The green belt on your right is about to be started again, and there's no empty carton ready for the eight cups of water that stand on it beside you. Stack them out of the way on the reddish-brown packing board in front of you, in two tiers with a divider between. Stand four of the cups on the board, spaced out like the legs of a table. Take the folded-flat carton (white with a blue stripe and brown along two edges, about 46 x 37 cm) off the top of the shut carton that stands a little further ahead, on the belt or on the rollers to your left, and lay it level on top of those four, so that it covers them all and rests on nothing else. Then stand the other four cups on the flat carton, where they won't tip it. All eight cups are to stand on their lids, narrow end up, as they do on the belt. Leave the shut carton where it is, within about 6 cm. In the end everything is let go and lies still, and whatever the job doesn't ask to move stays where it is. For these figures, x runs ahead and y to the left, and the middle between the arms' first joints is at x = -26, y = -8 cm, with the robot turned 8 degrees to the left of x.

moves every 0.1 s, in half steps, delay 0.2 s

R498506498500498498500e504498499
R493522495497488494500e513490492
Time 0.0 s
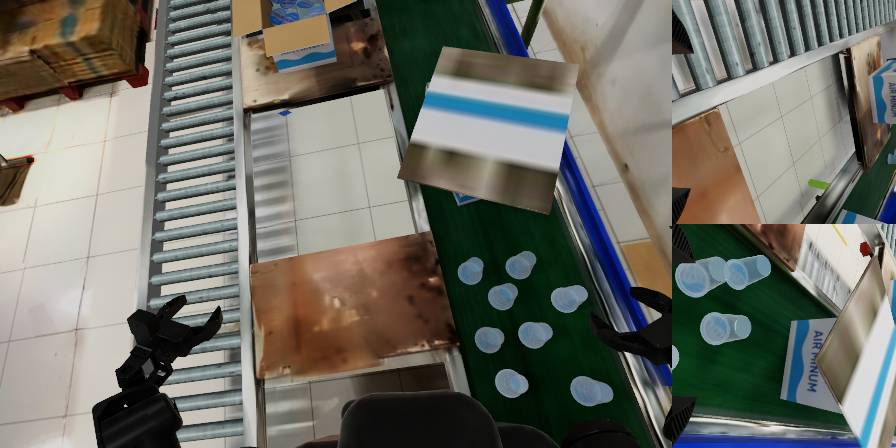C567 R602713285460557571588503548094e581693172 L384713292524556579596499471095e408693172

R486544486493478491500e526478485
R475562475491470489500e533468478
R469578460487464488500e538462475
R466584447487462488500e539458477
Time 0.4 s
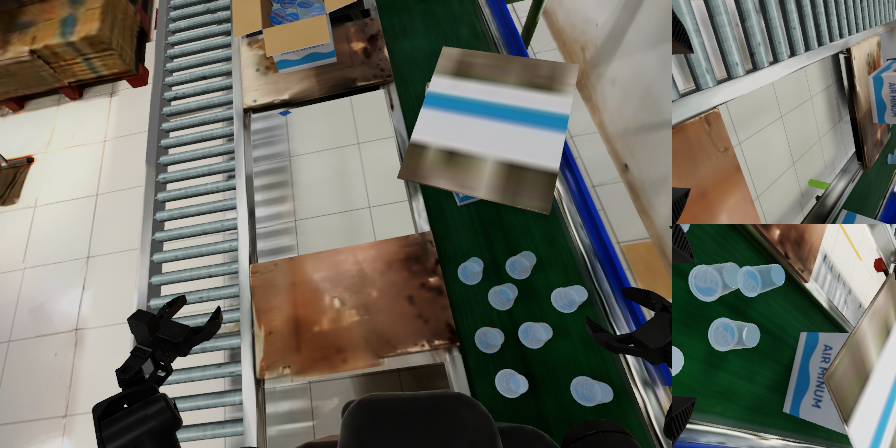C567 R600719283455561565582498558094e584690170 L384713292524556579596499471095e408693172

R464582437487462490500e537458479
R467576431487466492500e532462484
R473560440488472496500e528470489
R485538460492482499500e519482494
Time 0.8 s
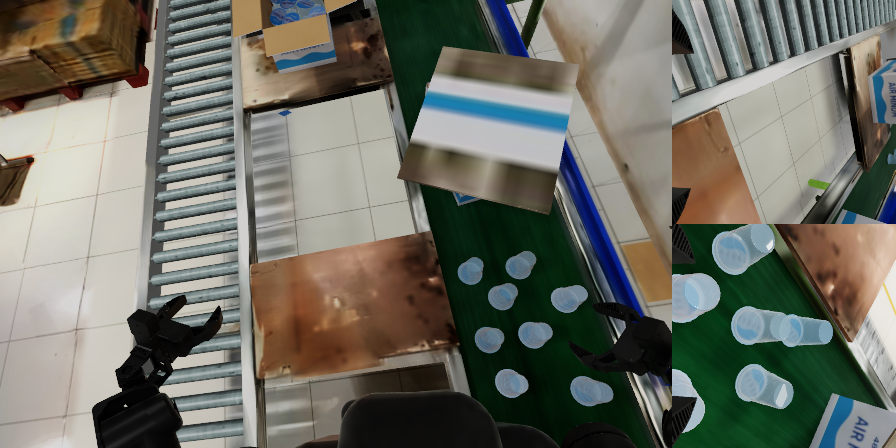C567 R593734273445570547563497578094e592683165 L384713292524556579596499471095e408693172

R494516481496492499500e508492499
R499504494
hold
hold
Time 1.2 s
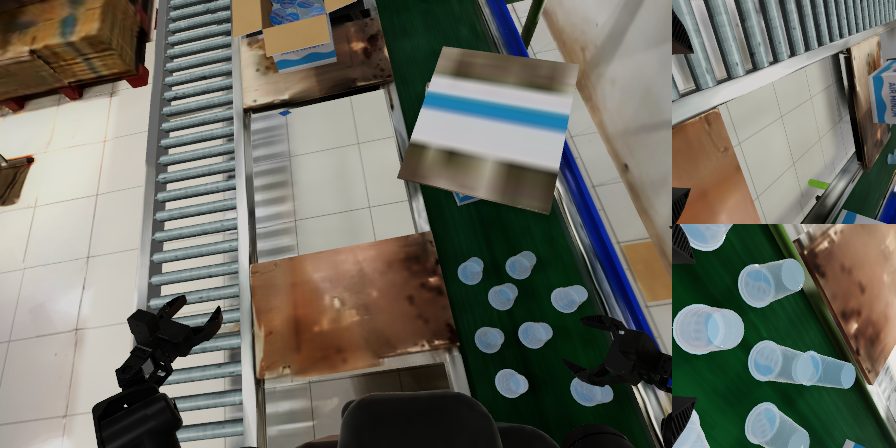C567 R590741266442572537554500584094e595679164 L384713292524556579596499471095e408693172

hold
R487522506e497508506
R458568527500502500500e491528523
R430596541e487544537
R431576533e490536533
R464532515e496518518
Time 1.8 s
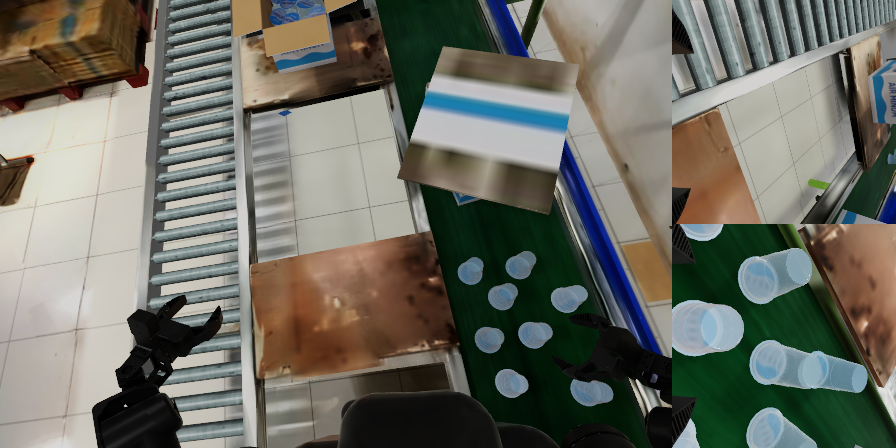C567 R585750269443573538555500584094e594682166 L384713292524556579596499471095e408693172

R491506505
hold
hold
hold
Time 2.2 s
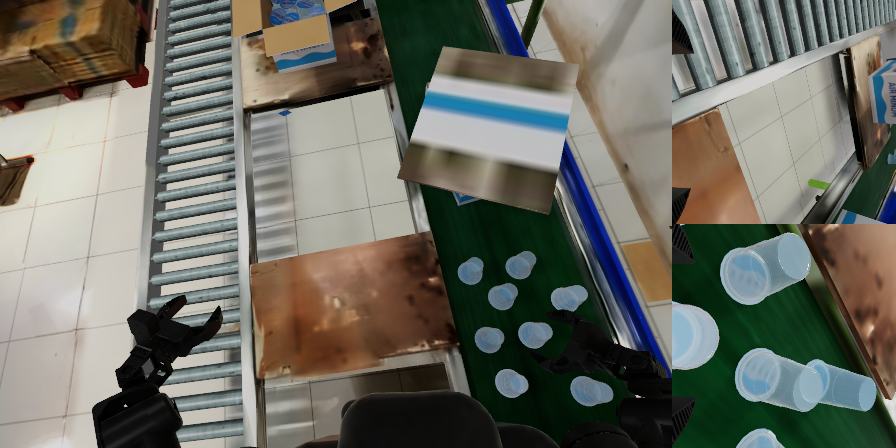C567 R579757272442572537554500584094e593686170 L384713292524556579596499471095e408693172

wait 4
R500500500500498500460
R500500500500498500460
R500500500500500500460
R500500500500500500460
R498500500500500500465
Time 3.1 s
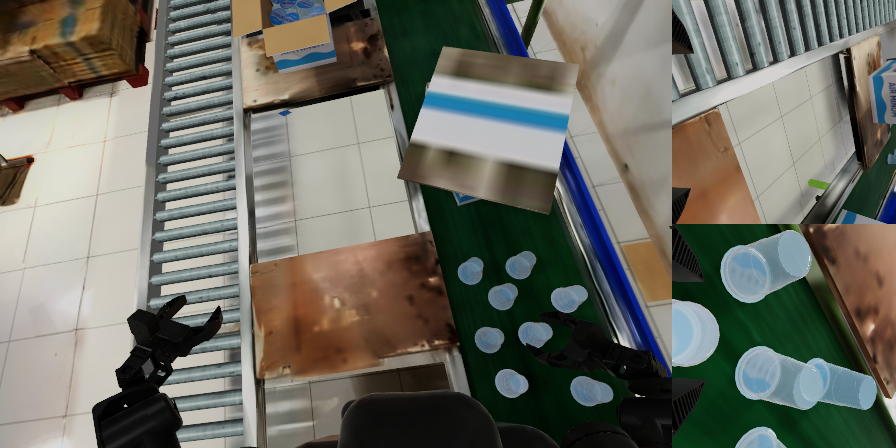C567 R579757272442572537554500584066e593686170 L384713292524556579596499471095e408693172

R498500500500500500476
R498500498500500500481
R498500498500500500481
R500500500498500500481
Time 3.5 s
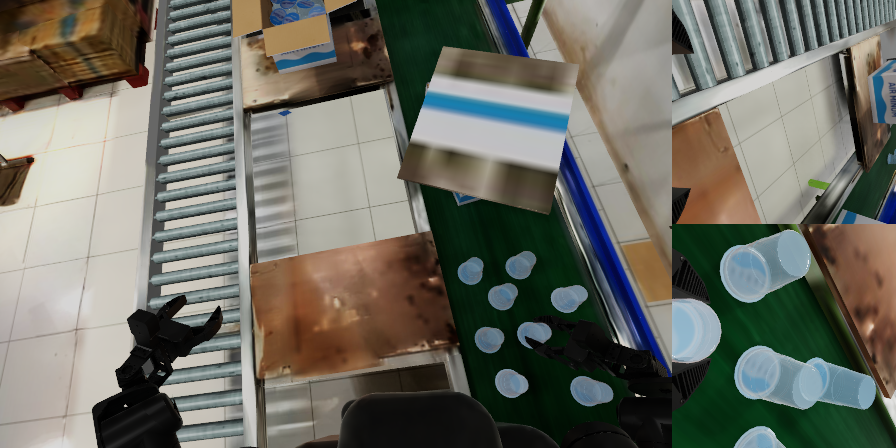C567 R579757273442572538554500584044e593686170 L384713292524556579596499471095e408693172

R500500500
hold
hold
hold
R499484504502500502490e500500500
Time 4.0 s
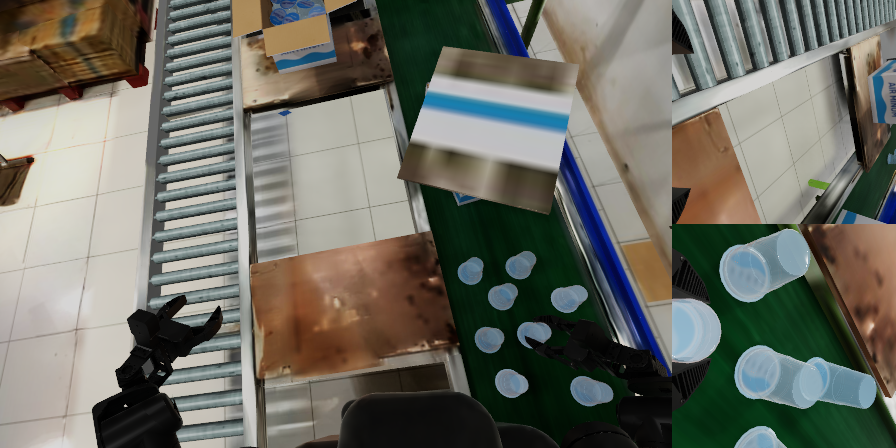C567 R579757273442572537554500584044e593686170 L384713292524556579596499471095e408693172

R501444520501502504490e500500500
R497390536503506506490e500500500
R489354539507506507490e500498498
R477350523507502509490e498498498
R473372507505498507490e498500498
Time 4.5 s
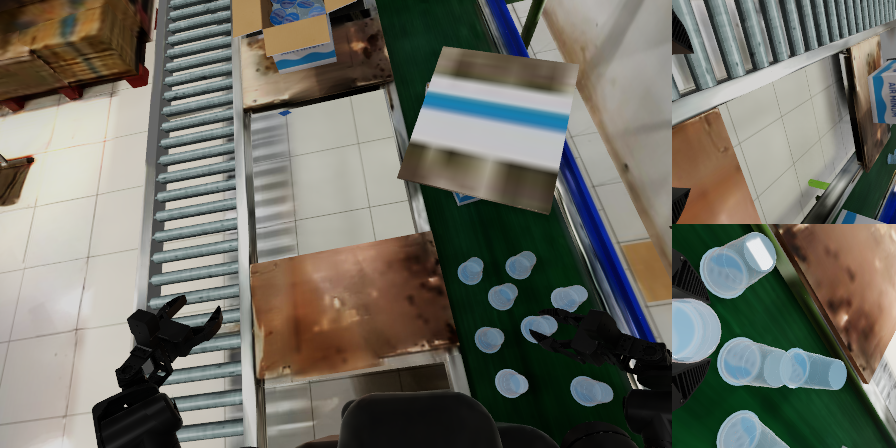C567 R579743276440571539557503582044e593686170 L384713292524556579596499471095e408693172

R480416501e498500500
R490464503e500500500
R496490501
R498496500
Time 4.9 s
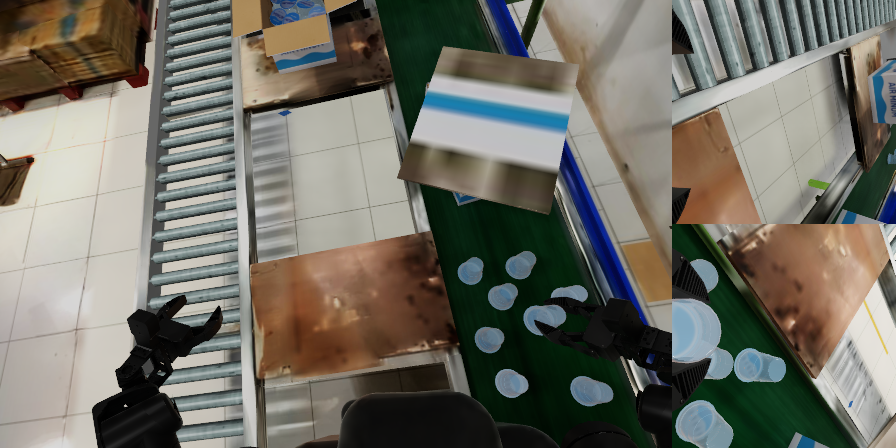C567 R575722278438568540556503583044e593685170 L384713292524556579596499471095e408693172

R498496502
R500496502
R500496500
R500496502
R498496502
R498496500
R498496500
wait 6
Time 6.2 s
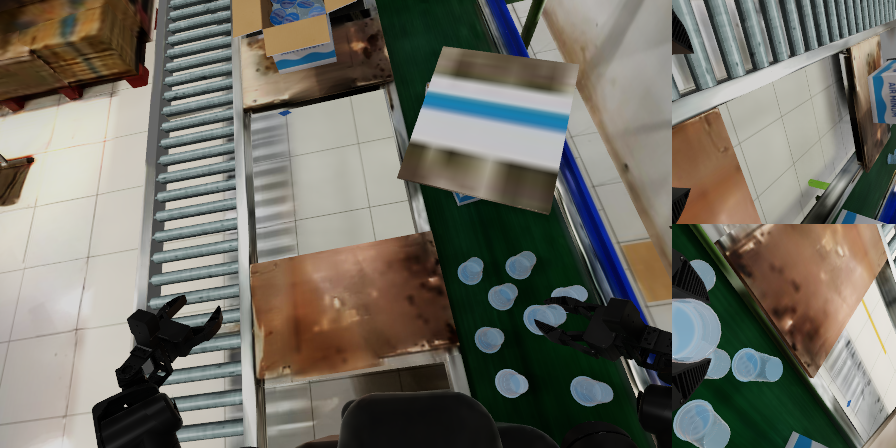C567 R574721278438567540556503583044e593686170 L384713292524556579596499471095e408693172

hold
R496502503499502504490e498504504
R486508516501502508490e494512511
R472516533502504512490e491526523
R453520548502506518490e483536536
R434524560501506524490e478544548
R414526574501506526490e474550559
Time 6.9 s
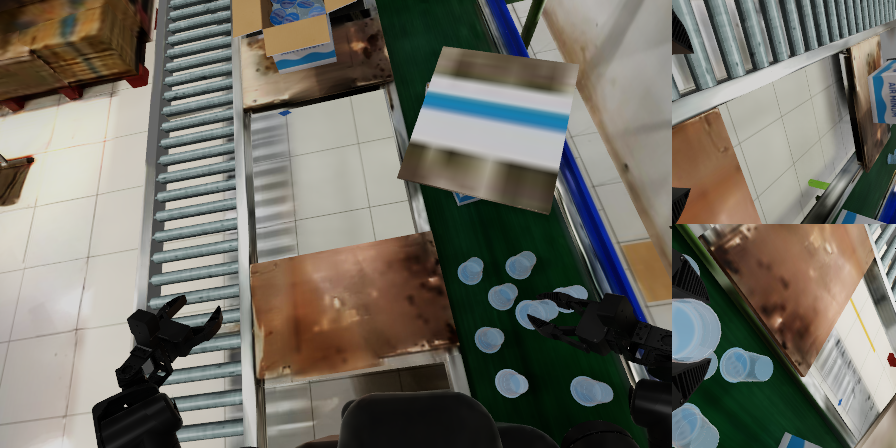C567 R570723282434562542558506581044e591689173 L384713292524556579596499471095e408693172

R393526581498504528490e468552573
R370522584498498530490e465552584
R348518585498494530490e462548594
R330512583495490526490e456544603
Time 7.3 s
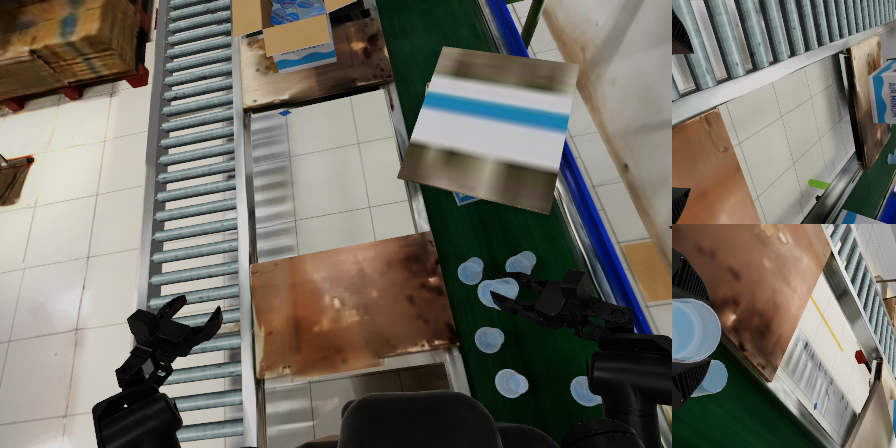C567 R552728297426549545559518579044e586699186 L384713292524556579596499471095e408693172

R311506572493486519490e453536611
R301496561496482514490e453526615
R295494544495476505490e450514619
R299494528496474498490e450504621
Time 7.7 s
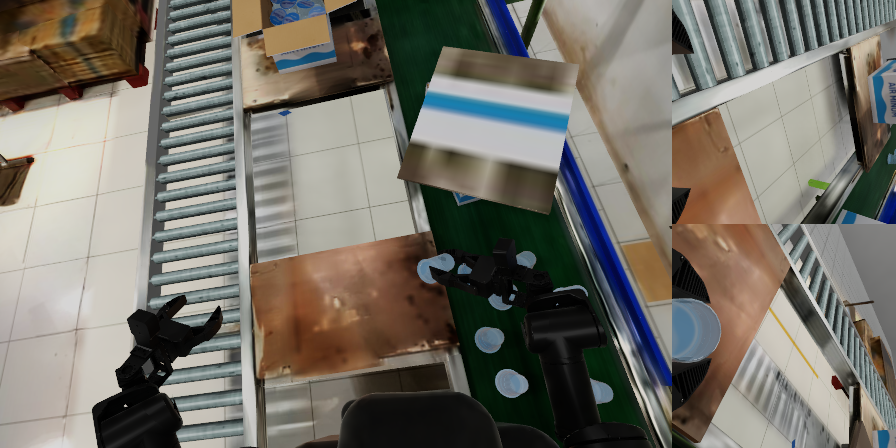C567 R516731313416538538550530581044e577707206 L384713292524556579596499471095e408693172

R309494512501472490490e451492617
R327502496502472482490e454484609
R350508491505474476490e454474603
R377514488510476473490e458468593
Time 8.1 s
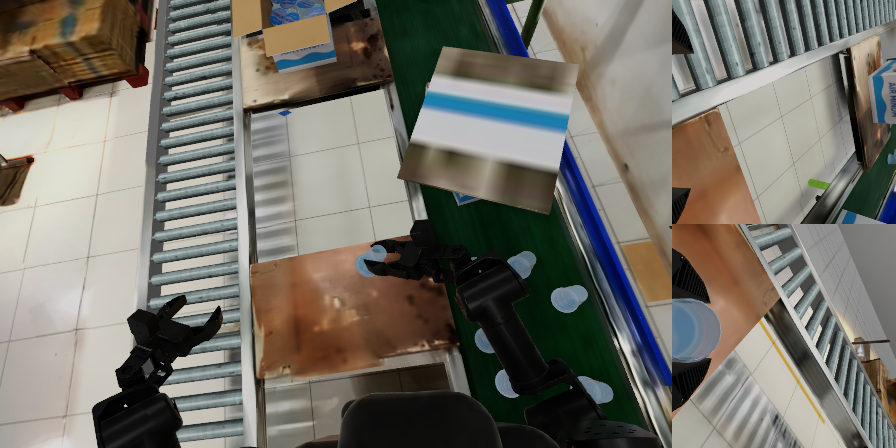C567 R477731318412542522537530588044e567707229 L384713292524556579596499471095e408693172

R405522488514480470490e463464584
R428528493516484468490e468464575
R450528500516486470490e469462565
R469526504516488472490e475466553
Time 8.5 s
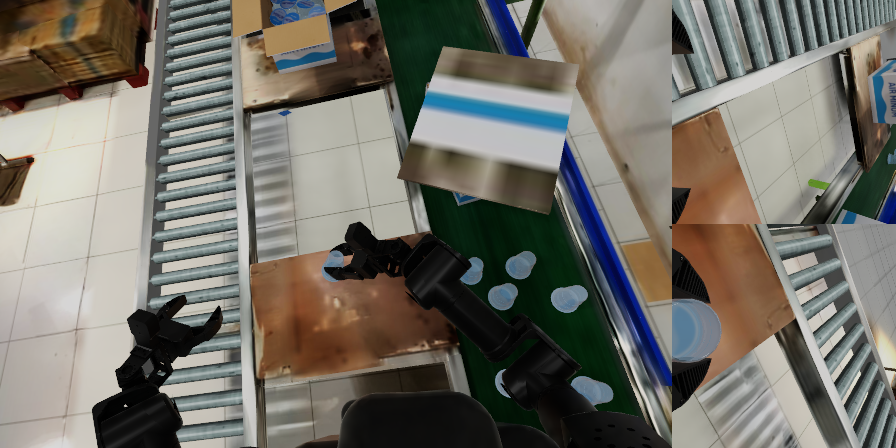C567 R453735316420558513528517595044e559701248 L384713292524556579596499471095e408693172

R485522510513492475490e480470542
R493516511510494483490e486478530
R497510508507498491490e492486517
R499504504503500494490e497494508
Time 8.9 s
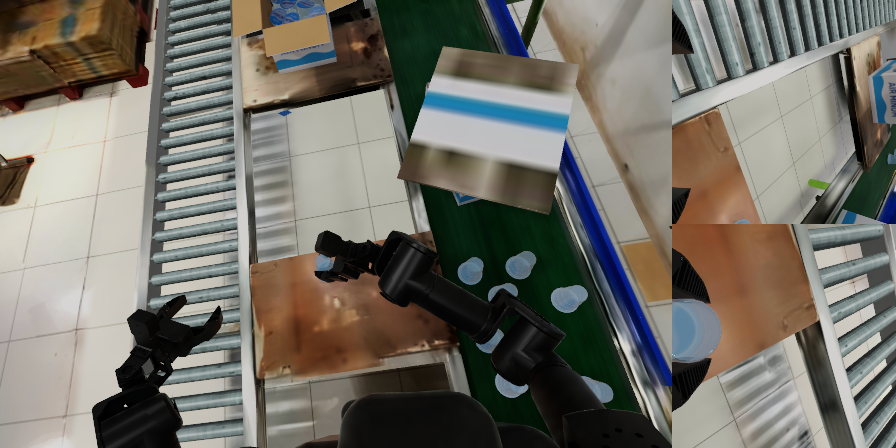C567 R447740317430570514522503597044e554695257 L384713292524556579596499471095e408693172

hold
R501498504
hold
hold
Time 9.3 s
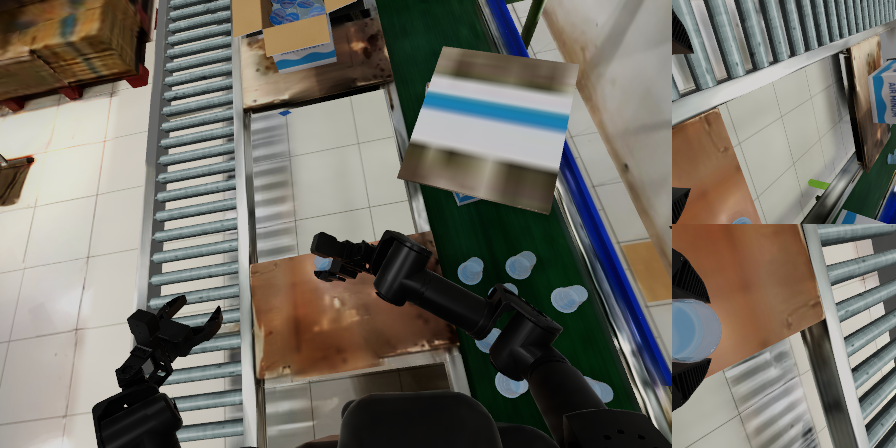C567 R447741317432572515522501598044e553694259 L384713292524556579596499471095e408693172

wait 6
R500512502
R500524502
R500532498
R499524496
R499514496e511492511
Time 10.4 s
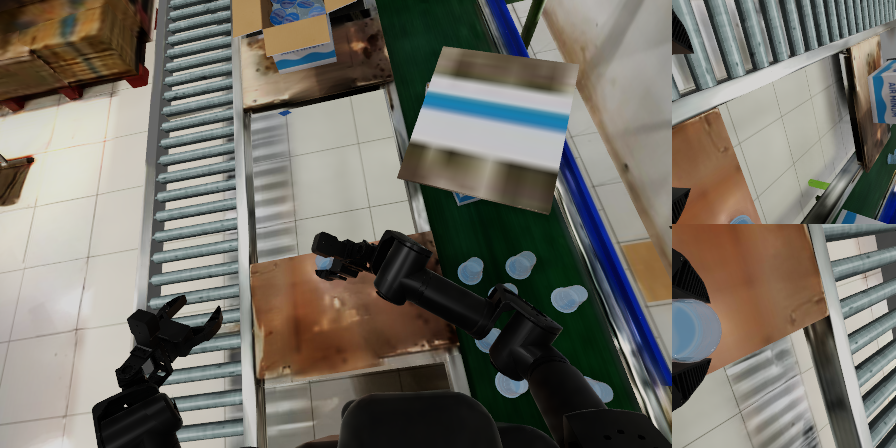C567 R447744318433572515522500598044e553693259 L384713292524556579596499471095e408693172

R496504498e514488516
R504504502502500498529
R502504500502500500529
R502504500500500500523
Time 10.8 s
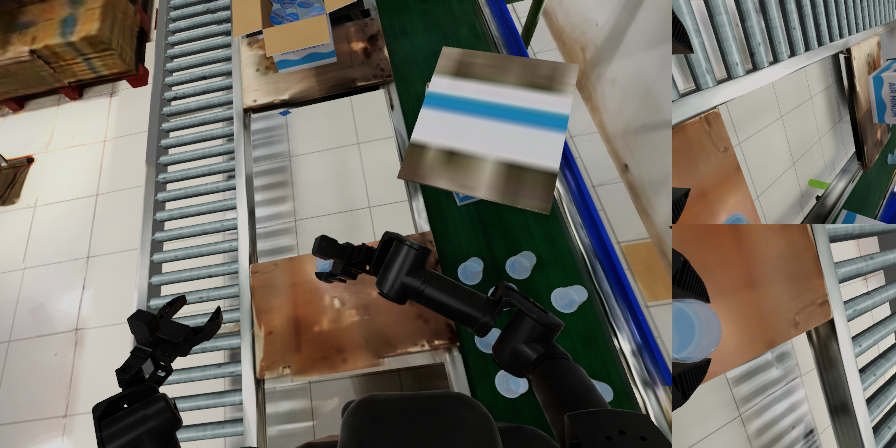C567 R447746317432572515522501598046e554693261 L384713292524556579596499471095e408693172

R502504498500500500510
R502504498
R502504498
R500504498
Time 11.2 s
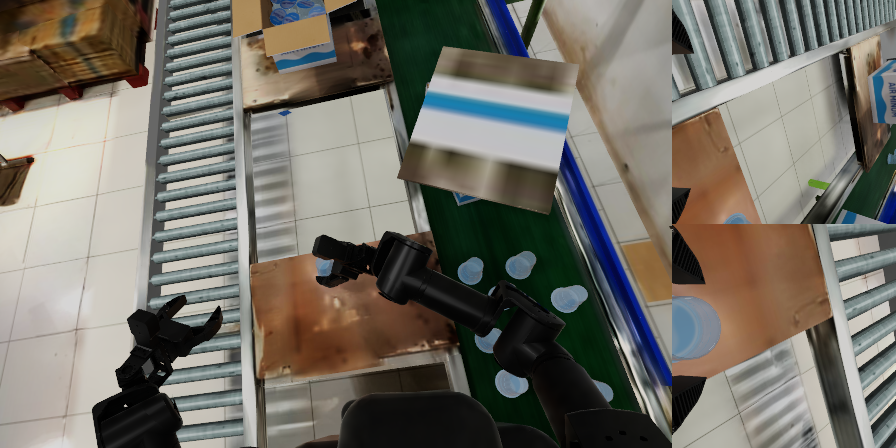C567 R447746318432572515522500598071e555692261 L384713292524556579596499471095e408693172

R500504498
R509492495
R517482494
R531454492
R546434488
R550422488e555484515
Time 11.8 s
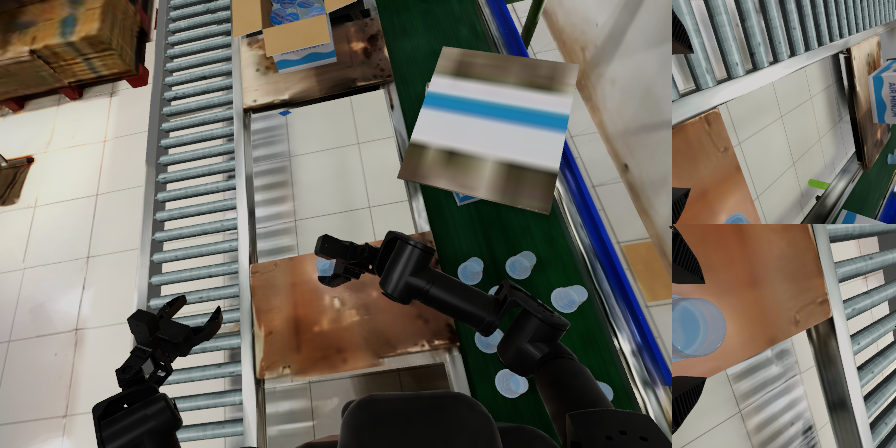C567 R450743317433572515522500598072e558692261 L384713292524556579596499471095e408693172

R550420488e552480517
R536438499
R520460499
R509484495
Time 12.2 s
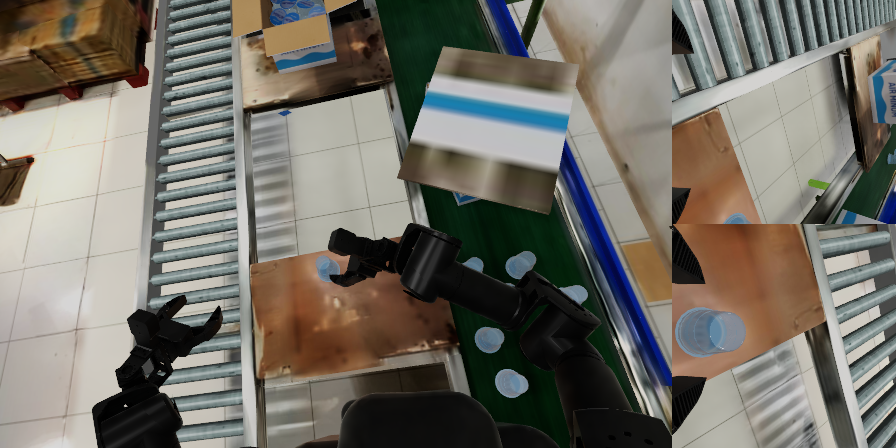C567 R460729315432572515522500598072e567690263 L384713292524556579596499471095e408693172

R504494499
hold
hold
hold
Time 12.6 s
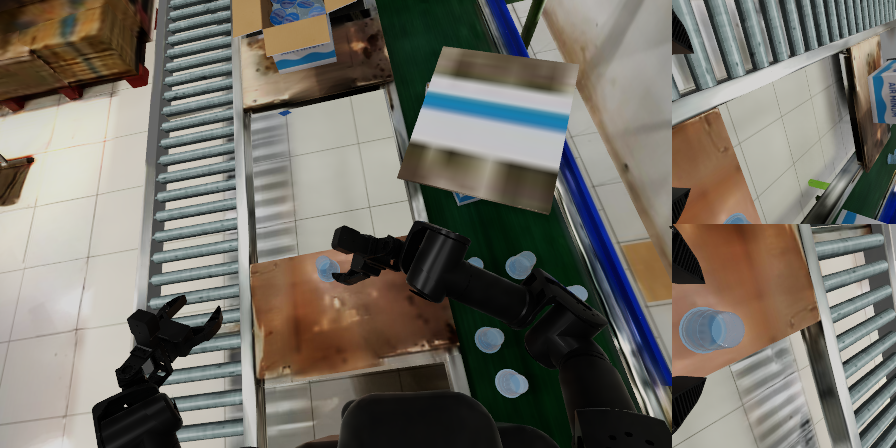C567 R462725314432572515522500598072e569689263 L384713292524556579596499471095e408693172

hold
R500500498498500502500e500502498
R496500498495500507500e501508490
R497498496492502515500e507518477
R502500496489504521500e513528463
R508498497489506525500e517534450
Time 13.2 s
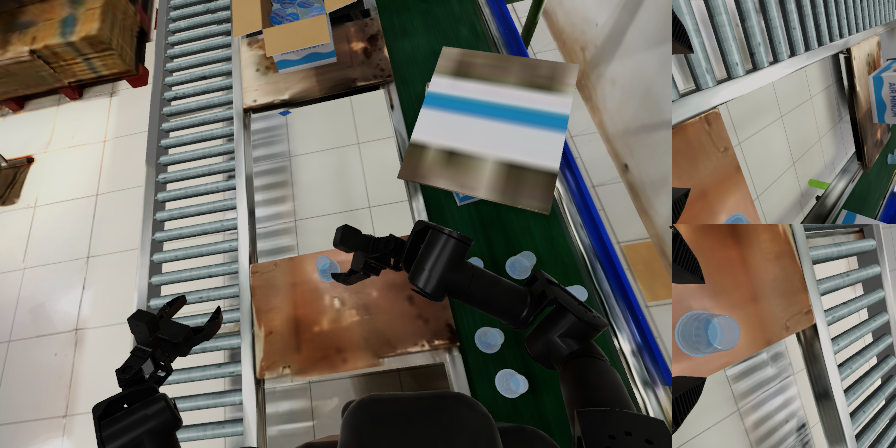C567 R461724314429569514521503598072e570690262 L384713292524556579596499471095e408693172

R518498500488508529500e520538438
R532498502490508533500e526540425
R552504505492510533500e531540413
R572512503494514531500e533536403
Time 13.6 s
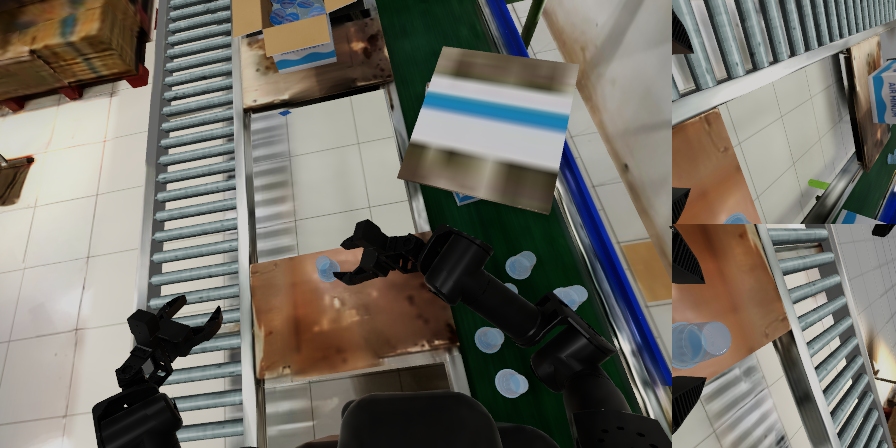C567 R463722313417555511523514596072e573697251 L384713292524556579596499471095e408693172

R595520500496516530500e536530392
R616530491499514526500e537522386
R636540479502514518500e538510380
R650548465505514511500e540500376
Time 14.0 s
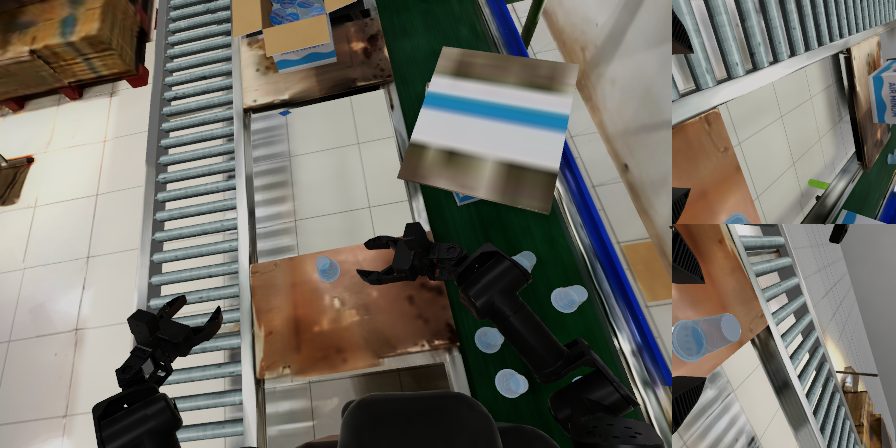C567 R479723314407534517526522594072e580704231 L384713292524556579596499471095e408693172

R658550446508512503500e541486374
R663552426511508495500e541474374
R661550408511504489500e540462378
R655546391508500483500e539450386
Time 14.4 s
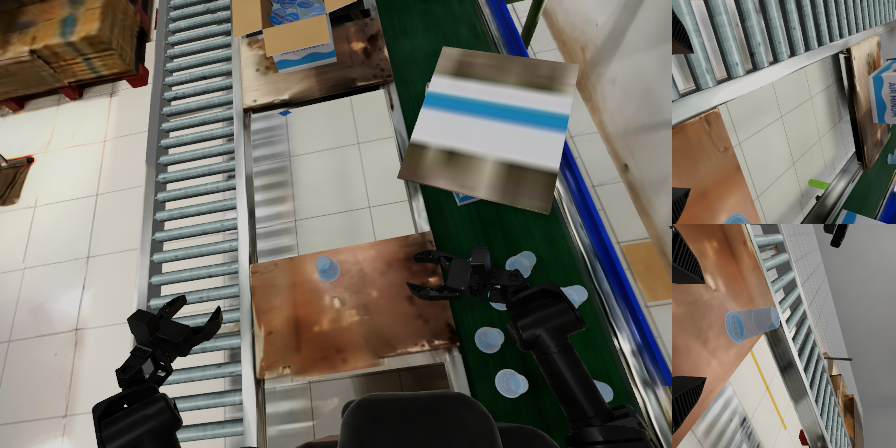C567 R509731305407526526531519593072e588703207 L384713292524556579596499471095e408693172

R649540378507494477500e536442394
R638530373508488473500e535434404
R626522371506486472500e531430415
R611514373504484472500e528430427
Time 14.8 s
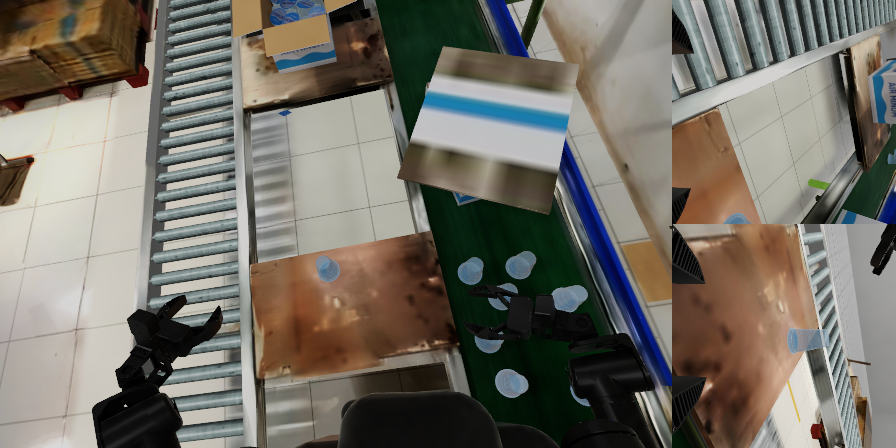C567 R540739282410535525529507596072e596693184 L384713292524556579596499471095e408693172

R598508380500480472500e524432439
R585502390497480475500e520436452
R573498407499482478500e517444462
R558498423498484482500e512452471
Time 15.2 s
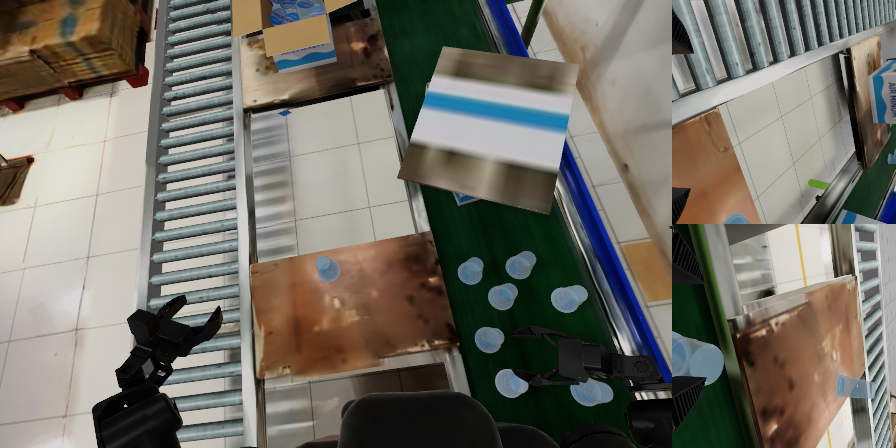C567 R562741256415552513516500599072e602679170 L384713292524556579596499471095e408693172

R542496443498488488500e511466481
R524498467497494492500e506480489
R510502485e502492496
R502500496
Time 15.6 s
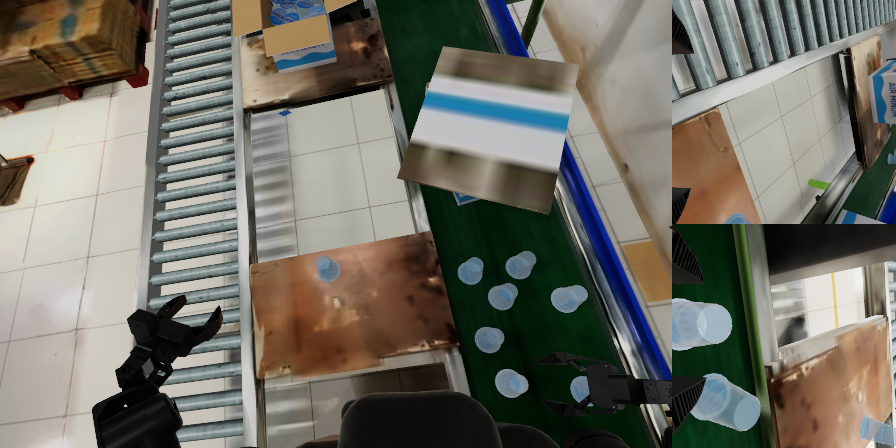C567 R572740242421561504505500600072e604671165 L384713292524556579596499471095e408693172

hold
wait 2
R484522498e496510503
R447568501e483534510
R415596503e471552518
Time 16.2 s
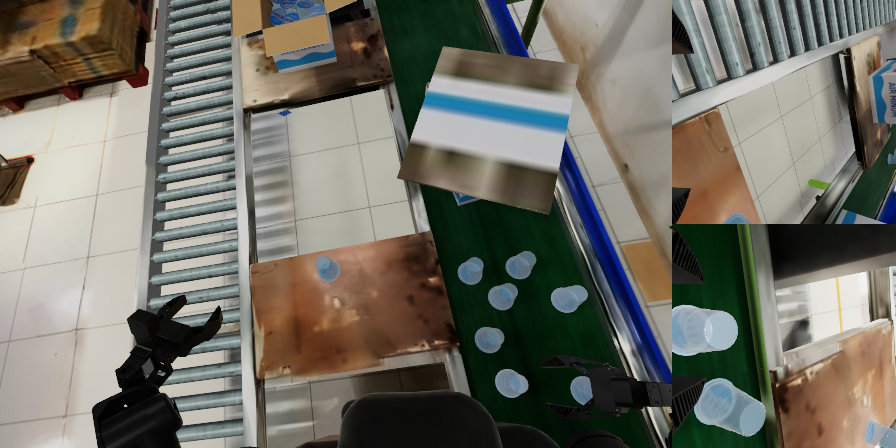C567 R573741241422562504505500600072e604671165 L384713292524556579596499471095e408693172

R419576502e476544515
R460532501e489522509
R490506501
hold
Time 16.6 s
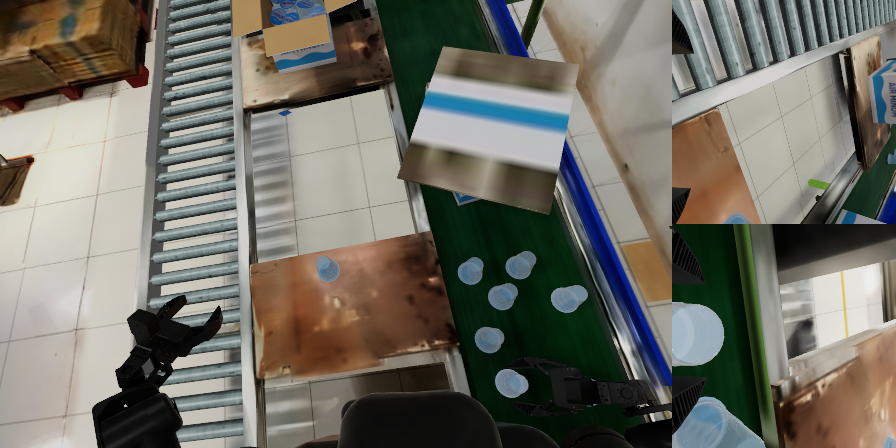C567 R560755241422562503505500600072e600677167 L384713292524556579596499471095e408693172

hold
hold
R500502502500500500460
R500502502500500500460
R500500500500500500460
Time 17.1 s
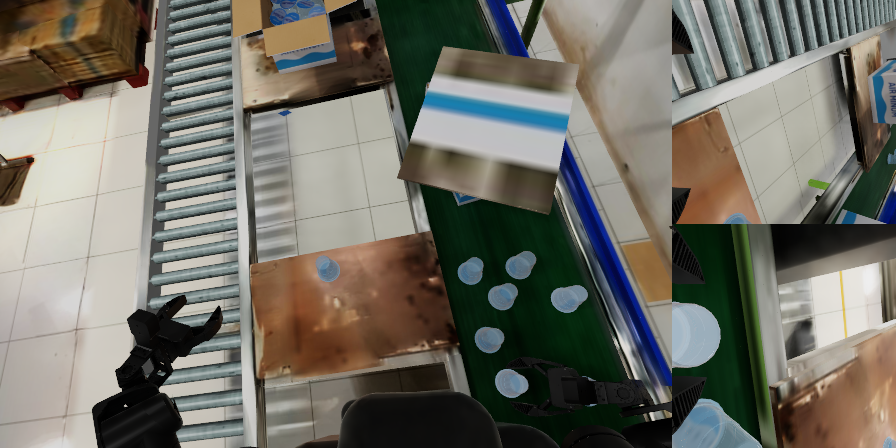C567 R559756241422562503505500600068e600678167 L384713292524556579596499471095e408693172

R500500500500500500478
R500502500500500500483
R500502498500500500483
R500502498500500500483
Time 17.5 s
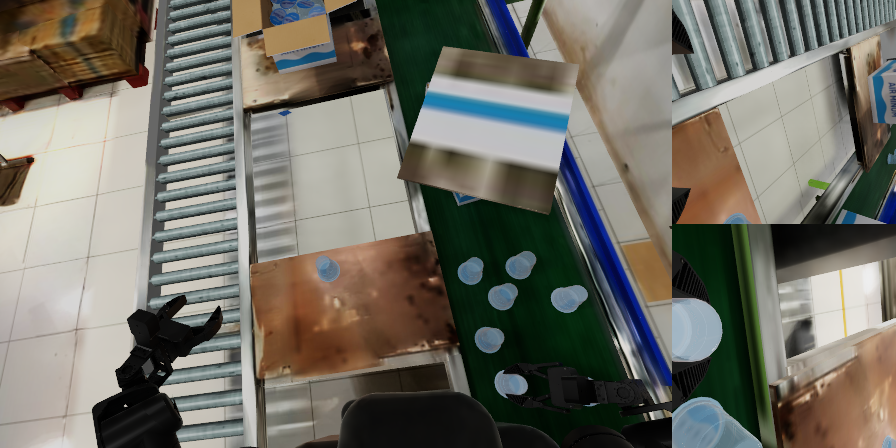C567 R559756242422562504505500600042e600678167 L384713292524556579596499471095e408693172

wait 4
R499488504e500498498
R496456518502504502490e500488488
R488412529503506506490e497478477
R480384528503504508490e496470471
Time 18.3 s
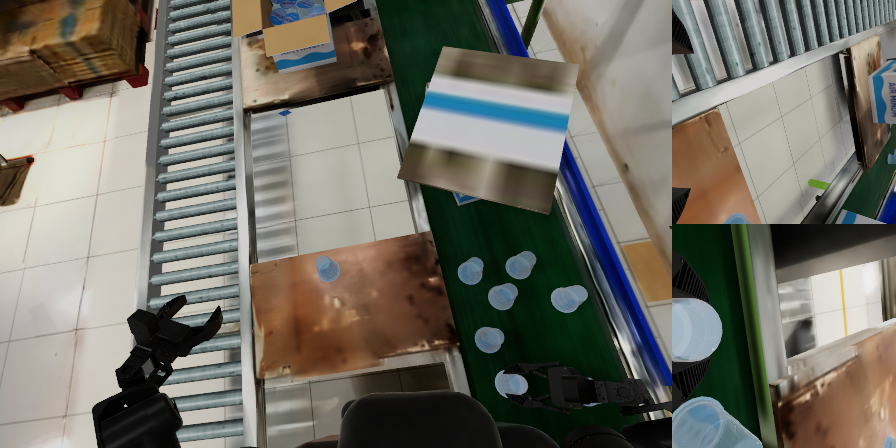C567 R559754242422562504506500600042e600677166 L384713292524556579596499471095e408693172

R473378519503502506490e496468471
R473392507501500506490e495470473
R480428497e496480483
R490468499e499490492
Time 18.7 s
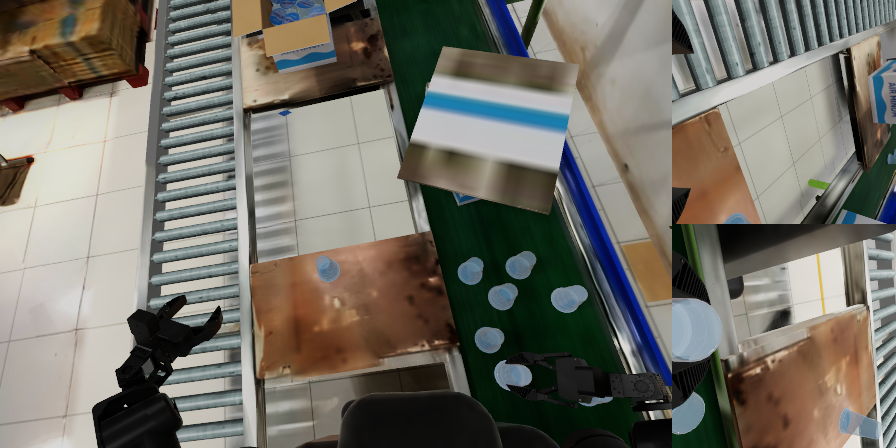C567 R555732247419558507509500600042e599672162 L384713292524556579596499471095e408693172

R496490499
R498496500
R498496500
R498496500
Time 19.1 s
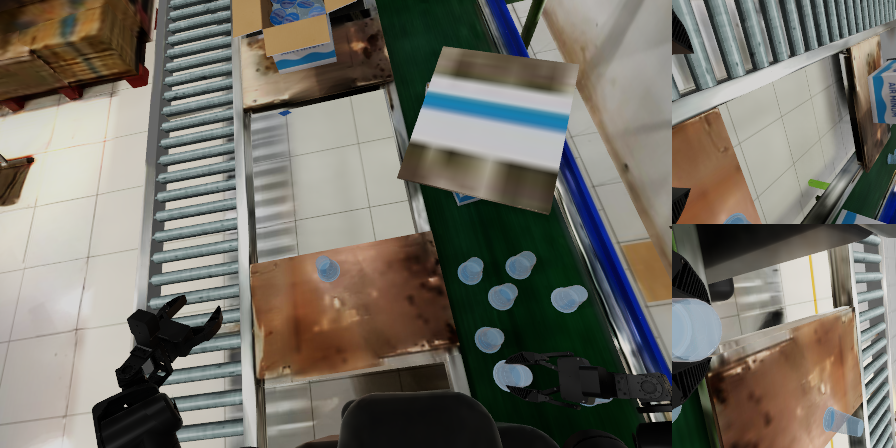C567 R553726247418557507509500600042e598670160 L384713292524556579596499471095e408693172

R498496500
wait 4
R496500503e500504502
R484502512499502504490e499514508
R466506528501504510490e496528516
R448508544502508516490e493542525
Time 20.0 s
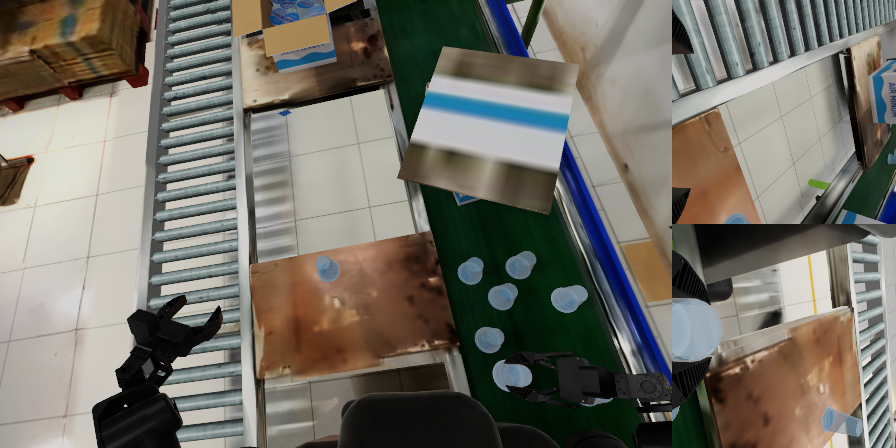C567 R552726247418556507509501600042e598671160 L384713292524556579596499471095e408693172

R430508556500508518490e487552535
R413504561499508522490e484560544
R398500570499506522490e481566554
R384500568497504524490e480568564
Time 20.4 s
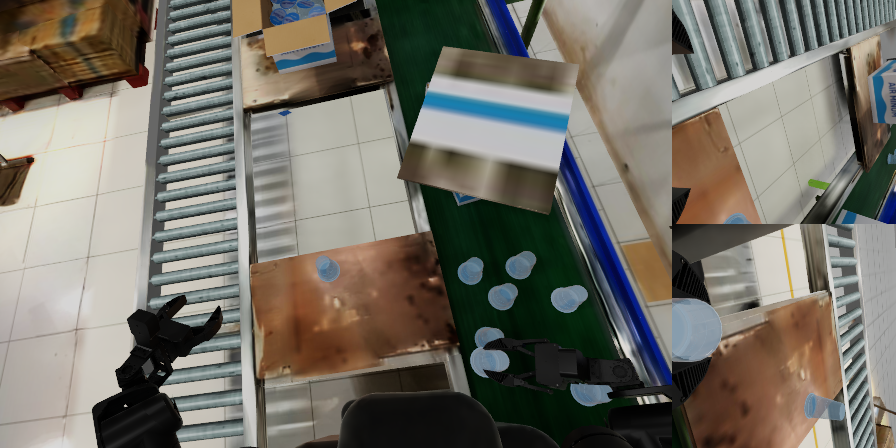C567 R541728256412547512514502599042e597679166 L384713292524556579596499471095e408693172

R372492568497500522490e476568574
R361490561493496519490e473566583
R352486553496494516490e472562591
R348486539497490510490e472554595
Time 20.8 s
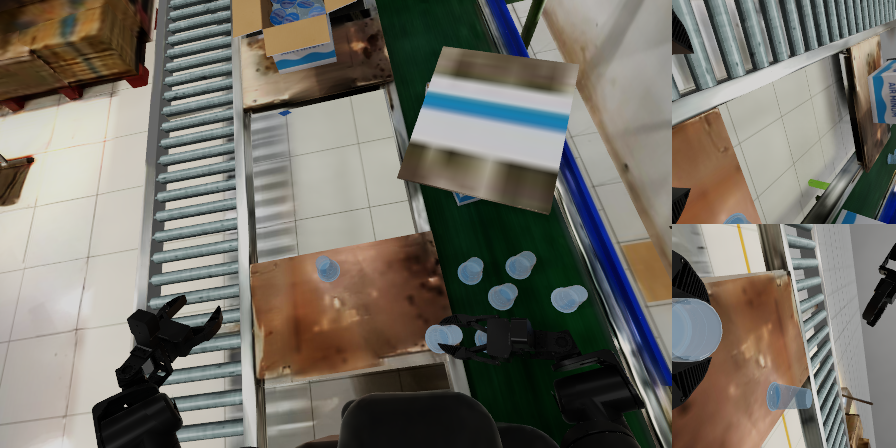C567 R517728270407533513516509598042e592692179 L384713292524556579596499471095e408693172

R348486523497486506490e471546601
R354488509498482500490e470538605
R363496496499480494490e470528607
R377502488504480488490e471518603
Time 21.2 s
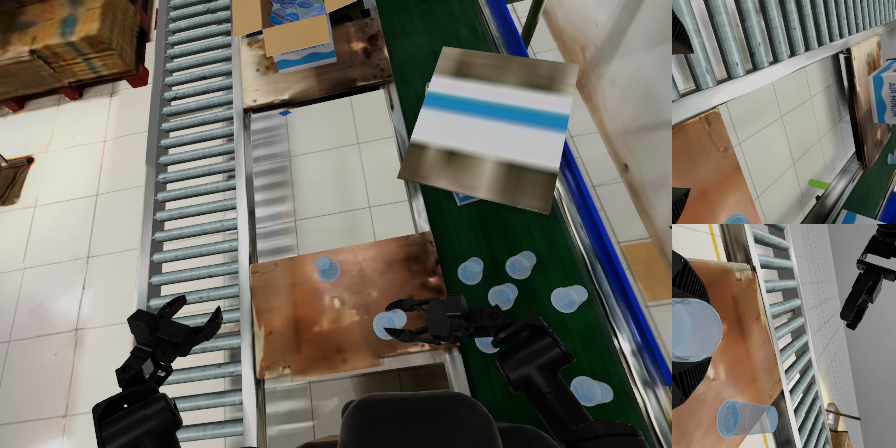C567 R487726277404529505509514599042e587702198 L384713292524556579596499471095e408693172

R394512478506482483490e473510599
R413522475509482479490e476502594
R433530475511482477490e479496588
R450534479513486475490e480490580
